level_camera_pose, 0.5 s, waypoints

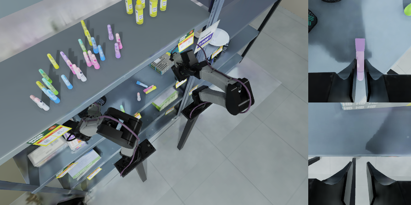R 142 911 686, -42 75 51, 74 -4 68, 24. L -288 929 386, 9 67 74, 99 0 -12, 13. Camera 967, 0 87 49, 100 0 0
R535728421458575551574496568024 L428732347509567574599500488013

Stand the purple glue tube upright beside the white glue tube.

R535728422458575551574496568024 L430730355503582558583530452000
